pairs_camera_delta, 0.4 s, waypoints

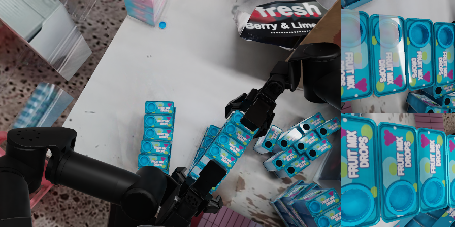R 202 35 956, -30 57 77, -80 -59 12, 87. L 84 190 903, 31 -14 94, 77 61 -17, 107. Camera 1057, 0 -20 -98

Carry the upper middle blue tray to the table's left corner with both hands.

R: position x=+0 y=+0 z=+0 rotation rx=+0.0 ry=+0.0 rz=-0.1 grip=-15 | L: position x=-2 y=+1 z=+22 rotation rx=+2.7 ry=-1.2 rz=-2.6
